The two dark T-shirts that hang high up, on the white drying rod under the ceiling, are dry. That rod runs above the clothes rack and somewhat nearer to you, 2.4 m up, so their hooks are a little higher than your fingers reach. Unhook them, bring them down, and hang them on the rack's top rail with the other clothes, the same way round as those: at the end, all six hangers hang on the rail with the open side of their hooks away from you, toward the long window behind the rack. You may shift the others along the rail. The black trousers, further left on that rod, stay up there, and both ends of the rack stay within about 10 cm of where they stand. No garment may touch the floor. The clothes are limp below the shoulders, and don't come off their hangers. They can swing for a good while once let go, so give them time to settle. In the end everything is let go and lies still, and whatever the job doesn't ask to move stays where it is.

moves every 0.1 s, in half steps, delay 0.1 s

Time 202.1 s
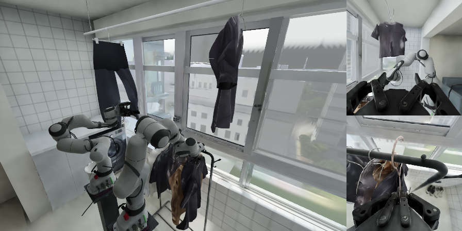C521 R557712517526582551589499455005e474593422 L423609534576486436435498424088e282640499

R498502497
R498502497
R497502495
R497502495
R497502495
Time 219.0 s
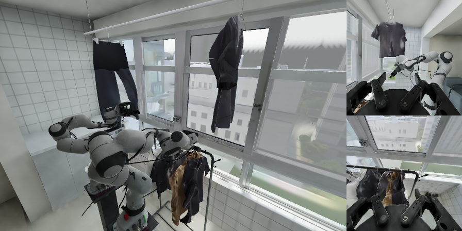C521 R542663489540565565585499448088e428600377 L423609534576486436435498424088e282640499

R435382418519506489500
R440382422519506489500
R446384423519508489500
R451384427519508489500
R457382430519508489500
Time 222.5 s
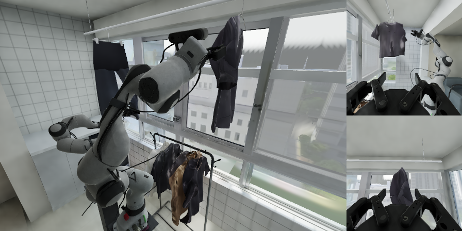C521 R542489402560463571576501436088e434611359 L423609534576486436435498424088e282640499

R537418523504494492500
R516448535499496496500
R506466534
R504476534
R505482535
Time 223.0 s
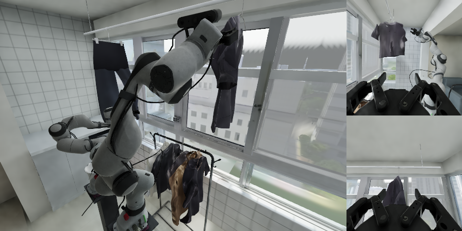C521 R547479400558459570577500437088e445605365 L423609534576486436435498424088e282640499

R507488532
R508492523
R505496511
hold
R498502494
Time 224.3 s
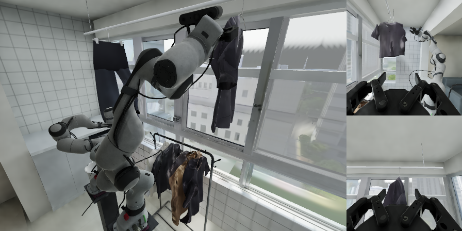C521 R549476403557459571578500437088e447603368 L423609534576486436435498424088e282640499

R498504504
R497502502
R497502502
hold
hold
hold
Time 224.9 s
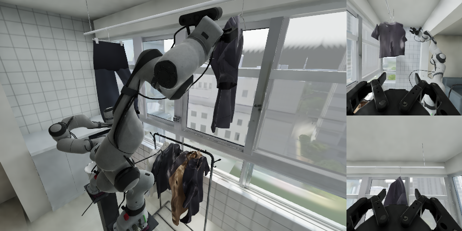C521 R548477404556459572579500438088e447603367 L423609534576486436435498424088e282640499

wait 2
R514498524
R527494547498500501500
R540492570497500502500
R549484580499500503500
R558480582499502503500
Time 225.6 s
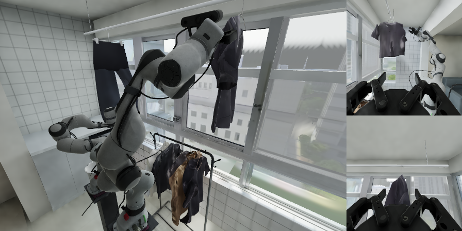C521 R550478411555461574580499440088e448603369 L423609534576486436435498424088e282640499

R560474578499504503500
R558470572
R556466568501504502500
R553464563
R549462559504504502500
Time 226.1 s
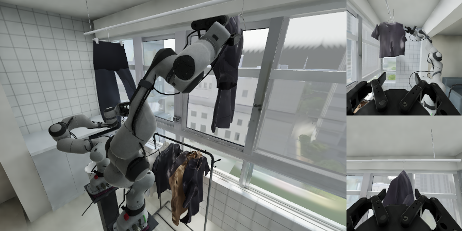C521 R559479427554465577582498442088e455599376 L423609534576486436435498424088e282640499

R546458554506506501500
R542456549507506500500
R530458533507506500500
R519458521506506498500
R512458511506506498500
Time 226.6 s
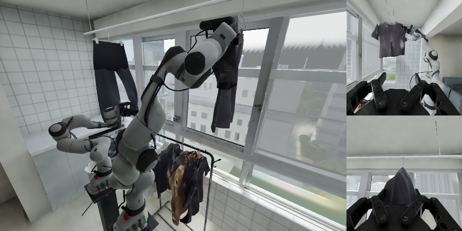C521 R567477438554466577582499443088e463596384 L423609534576486436435498424088e282640499

R507464503507506500460
R501468502506504501460
R497472499506504501460
R496476498506504501460
R496478498504504502460
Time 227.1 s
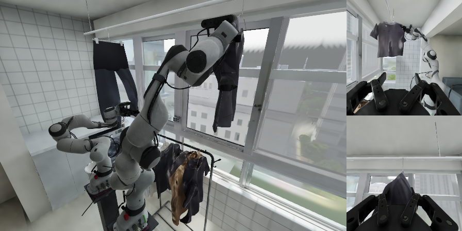C521 R569474439554465576581499442054e466595389 L423609534576486436435498424088e282640499

R497480499504502502460
R496482501503502501460
R494484502503502501460
R493488500502500499460
R495494496
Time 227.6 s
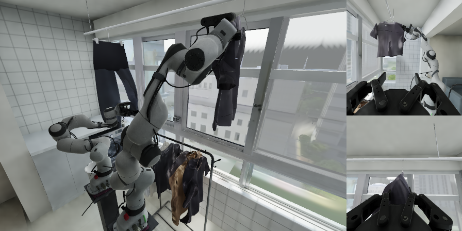C521 R569473439556465575580500440049e466594391 L423609534576486436435498424088e282640499

R498498494
R499502496
hold
hold
hold
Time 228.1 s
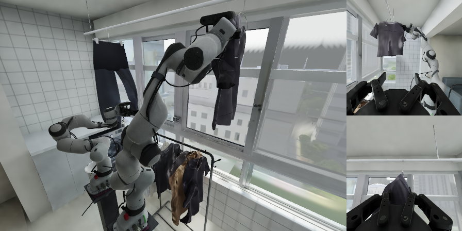C521 R568472439556464575580500440049e466594391 L423609534576486436435498424088e282640499

hold
hold
hold
hold
hold
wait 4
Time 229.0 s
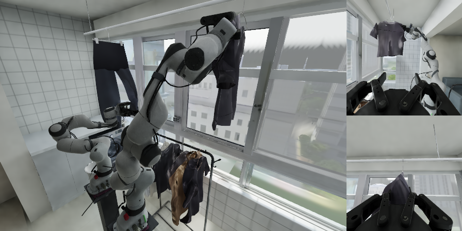C521 R568472439555464575581500441049e466594391 L423609534576486436435498424088e282640499

hold
R502488499503504498490
R500476500508504494490
R498456501513508491490
R497438502520510487490
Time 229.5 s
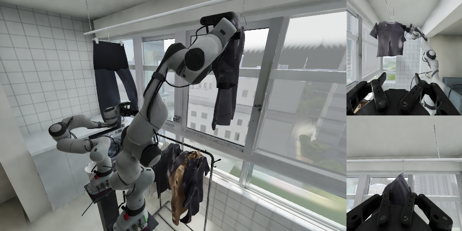C521 R568471439555463575581500441049e466595391 L423609534576486436435498424088e282640499

R497446502517508489490
R500460500512508492490
R499472496507508496490
R500478490505508497490
R500480490503508498490
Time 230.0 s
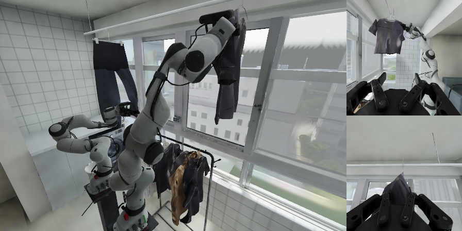C521 R567466440553456572580500440049e468594393 L423609534576486436435498424088e282640499

R501482494503508498490
R499484498503506498490
R498488501
R498494501
hold
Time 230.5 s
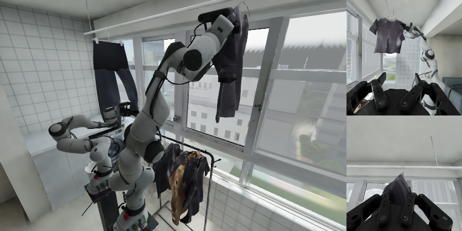C521 R567464440555454570578499438049e468594395 L423609534576486436435498424088e282640499

R503502498
R503504498
R502504499
hold
hold
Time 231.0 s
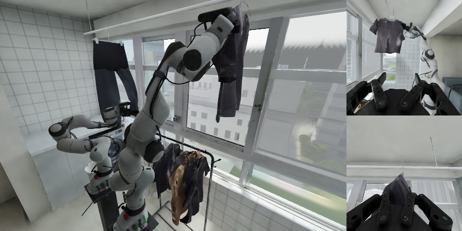C521 R568464439556454569578499437049e468594396 L423609534576486436435498424088e282640499

hold
hold
hold
hold
hold
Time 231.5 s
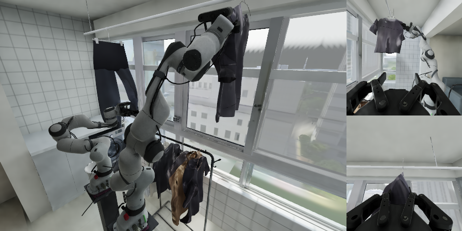C521 R567464439556454569578500437049e468594396 L423609534576486436435498424088e282640499

hold
hold
hold
hold
hold
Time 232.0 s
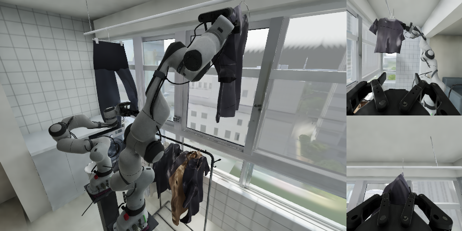C521 R567464440555454570579500438049e468594395 L423609534576486436435498424088e282640499

hold
hold
hold
hold
hold
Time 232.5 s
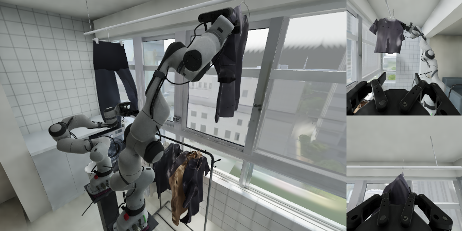C521 R567464439555454570578500438049e468594395 L423609534576486436435498424088e282640499

hold
hold
hold
hold
hold
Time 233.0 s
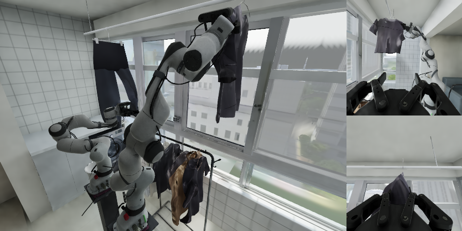C521 R567464439555454570578500438049e468594395 L423609534576486436435498424088e282640499

hold
hold
hold
hold
hold
hold
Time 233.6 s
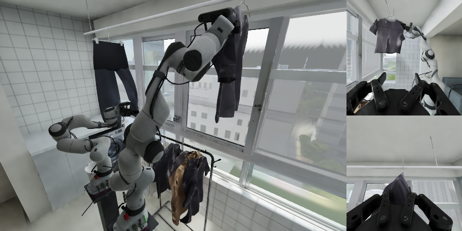C521 R567464439555454570578500438049e468594395 L423609534576486436435498424088e282640499

hold
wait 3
R483500478 L500494507500486507462
R464500454 L500486517500470514462
R446514452500496500490 L498482523500458522464
R436532459499490503490 L495482525500450524475
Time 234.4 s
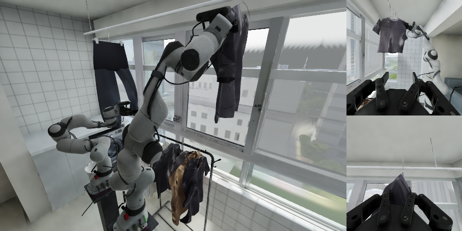C521 R564463437556454569578499437049e466594393 L423608535580488441440496420071e282640495

R436554490499484503490 L497488524498446526485
R439570517499478503490 L498492523497446524495
R441580538498476501490 L501494523497446524500
R441584545497474499490 L504496524497446524500e554486358
R438586544497474499490 L505496525494448523500e561484365
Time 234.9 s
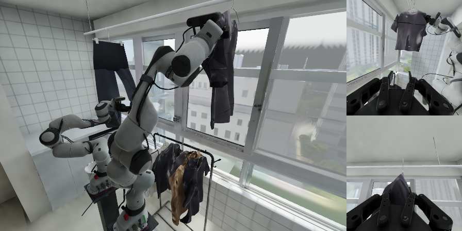C521 R554471437551456574582499443049e455597379 L421602540595503468469490405050e286638472

R436586541499474498490 L505498528494446523500
R434586538500474500490 L504502531495446525500
R433584536500474500490 L504502531495446525500
R431584534500472500490 L502502532495448525500
R433582533503472501490 L501502533495446525500
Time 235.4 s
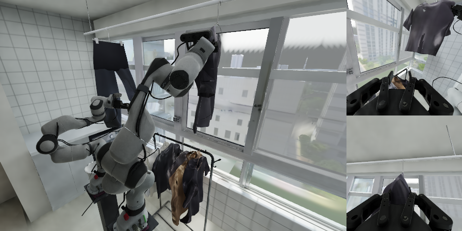C521 R543484446541458581589497454049e451604367 L421598543599517500502487401050e297636452

R435582532503472501490 L497500536495446525500
R435582532503472501490 L496500534495446525500
R434580535503472501490 L495498532493446526500
R433576533503470501490 L494498533492444524500
R431574534506470501490 L492498532491444523500
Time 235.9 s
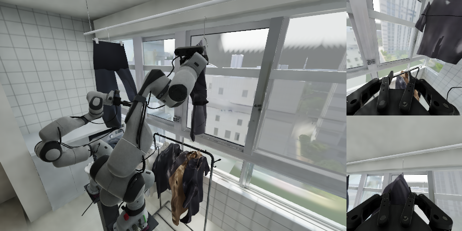C521 R533498454530461587594496466049e450612358 L421594546591531529534488407050e312635436

R433572533506470501490 L491498530490444524500
R433572533506470501490 L490498524488444522500
R433572533504470502490 L489498519486444522500
R433570533504470502490 L488498515485444520500
R435568532504470502490 L487498513482444520500
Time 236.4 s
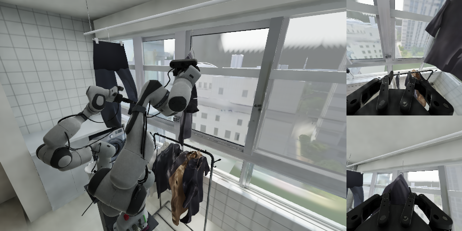C521 R522511463518462591598496479049e452621351 L420589547572541556564491424050e330635425

R435568532507470503490e550566466 L485498510482444520500
R436568531507468503490e555568470 L484496508481444518500
R435568532507468503490 L483496504481444515500
R435568529505468504490 L483494504480442513500
R437566528505470504490 L484494501479442512500
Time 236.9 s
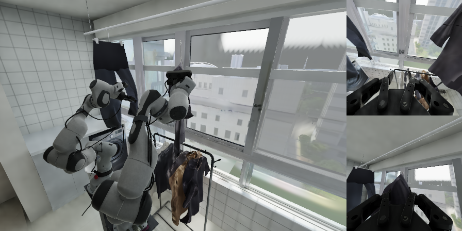C521 R511524471504464593600495494049e457629346 L418584544547551572586492450050e350636420

R437566528505470504490 L484492498478442510500e608470514
R437564528505470504490 L485490496477442508500e602462523
R437564528505470504490 L485486496476444507500
R438564530505470504490 L487484495475444505500
R440564529505470504490 L488482496473444503500
